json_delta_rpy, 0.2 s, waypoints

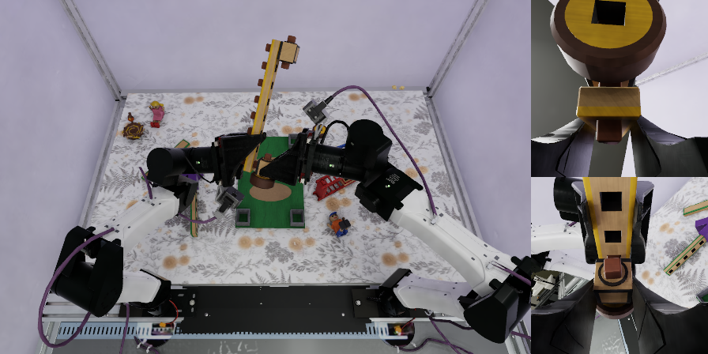R 201 15 357, 26 96 -6, 71 -23 -67, 31. L 241 33 392, -10 -97 22, 70 -23 -68, 31. Camera -169 11 944, 51 1 -86, 1 -100 -1

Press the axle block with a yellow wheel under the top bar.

{"right": {"position": {"x": 2.5, "y": 5.2, "z": 0.5}, "rotation": {"roll": -0.1, "pitch": -0.1, "yaw": -1.3}, "grip": 0.00}, "left": {"position": {"x": -4.5, "y": -3.9, "z": -1.2}, "rotation": {"roll": 0.5, "pitch": 0.0, "yaw": -1.4}, "grip": 0.00}}
